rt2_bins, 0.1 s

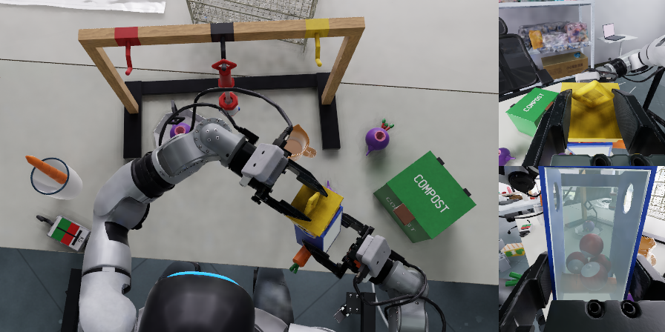R 189 -151 132, 50 86 -7, 86 -50 -9, 60. L 205 -122 265, -46 -88 -7, -88 47 -5, 37. Camera 86 -43 927, 24 2 -97, 10 -100 0

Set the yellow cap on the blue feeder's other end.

0 128 128 128 128 128 128 195 128 127 127 128 128 128 255
